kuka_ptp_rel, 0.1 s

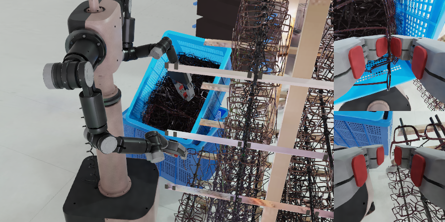R joints -84 85 -135 61 -135 29 -58, 379 -43 543, 27 59 -76, 93 -36 6, 27. L joints -86 -105 132 -108 34 106 -79, 398 358 638, 29 17 -94, 71 -70 9, 10. Camera 448 -1503 1821, -8 82 -56, 100 10 0

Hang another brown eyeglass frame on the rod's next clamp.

R: PTP_REL {A1 -0.05, A2 -0.18, A3 -0.04, A4 0.40, A5 -0.21, A6 0.19, A7 0.30}
R: GRIP(25.3)
L: PTP_REL {A1 -0.42, A2 0.09, A3 -0.51, A4 -0.53, A5 -0.97, A6 0.42, A7 0.86}
L: GRIP(9.2)
